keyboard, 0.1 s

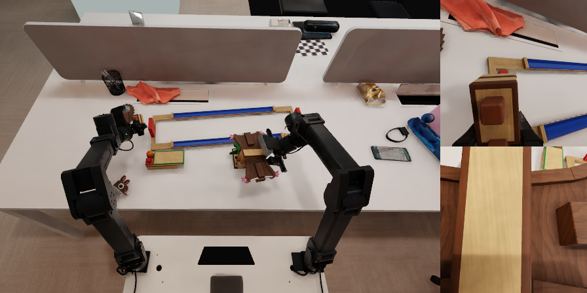R 157 758 423, -77 62 -14, -23 -7 97, 31. L -318 789 589, 29 56 77, 91 -42 -3, 31. Camera 915, 2 85 53, 100 -2 0

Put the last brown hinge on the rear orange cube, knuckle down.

R> x31 L> d12 r3 s2 i2 e2 x31
